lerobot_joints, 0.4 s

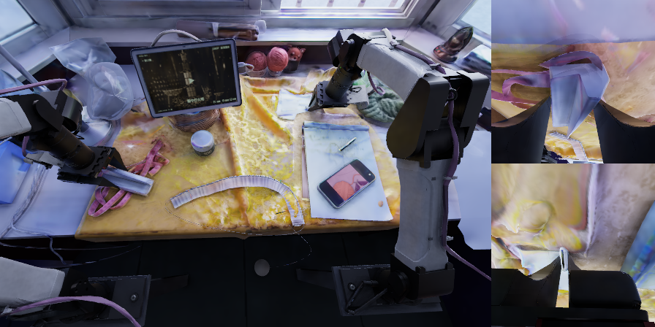R joints 5 145 128 -65 1 102, 525 -252 11, 14 -1 -99, -98 13 -14, 9. L joints 9 103 64 -55 0 -72, 283 340 21, -6 -1 -100, 98 -17 -6, 51. Camera 55 4 547, 44 -3 -90, -4 -100 2
{"right_j1.pos": 5.1, "right_j2.pos": 144.9, "right_j3.pos": 128.4, "right_j4.pos": -65.5, "right_j5.pos": 0.9, "right_j6.pos": 102.2, "right_grip.pos": 10, "left_j1.pos": 8.6, "left_j2.pos": 102.7, "left_j3.pos": 64.1, "left_j4.pos": -54.7, "left_j5.pos": -0.2, "left_j6.pos": -71.6, "left_grip.pos": 59}

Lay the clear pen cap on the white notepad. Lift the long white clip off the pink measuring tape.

{"right_j1.pos": 5.1, "right_j2.pos": 138.8, "right_j3.pos": 128.3, "right_j4.pos": -64.9, "right_j5.pos": 0.9, "right_j6.pos": 102.2, "right_grip.pos": 0, "left_j1.pos": 8.7, "left_j2.pos": 99.1, "left_j3.pos": 71.3, "left_j4.pos": -62.6, "left_j5.pos": 0.0, "left_j6.pos": -71.4, "left_grip.pos": 12}
